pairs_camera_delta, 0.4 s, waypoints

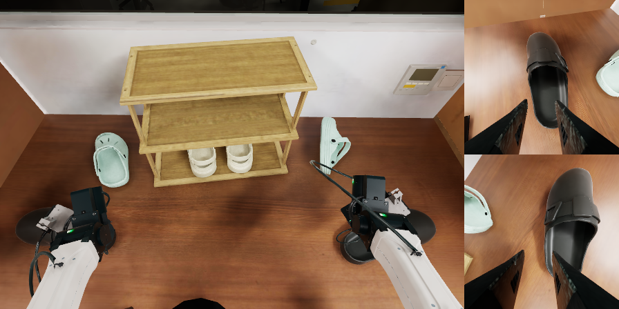R 354 174 706, 43 17 89, 46 80 -38, 42. L -399 208 685, -66 22 72, 32 -78 53, 41. Camera 786, 0 -59 -80

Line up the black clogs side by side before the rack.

R: position x=+11 y=-4 z=+0 rotation rx=+0.2 ry=+2.3 rz=+2.7 grip=+1 | L: position x=-34 y=+10 z=-8 rotation rx=+1.1 ry=-6.2 rz=-7.5 grip=+1
